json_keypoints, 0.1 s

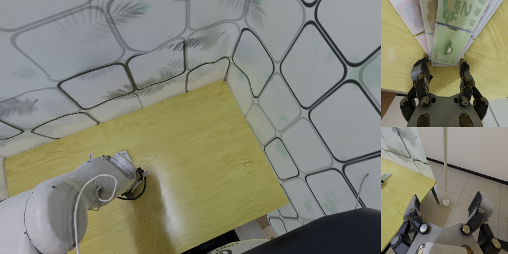R 454 -558 305, 84 46 -28, 47 -88 -1, 120. L 382 178 15, 0 0 -100, 51 -86 0, 72. Camera 217 21 912, 31 -13 -94, -38 -92 0
{"right": {"points": [352.5, -612.8, 338.5, 420.5, -496.2, 305.4, 487.0, -619.7, 304.0]}, "left": {"points": [381.6, 178.3, 135.2, 405.3, 138.4, 15.4, 358.6, 217.3, 15.0]}}

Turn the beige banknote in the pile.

{"left": {"points": [381.2, 178.5, 135.0, 404.9, 138.6, 15.3, 358.4, 217.6, 14.8]}}
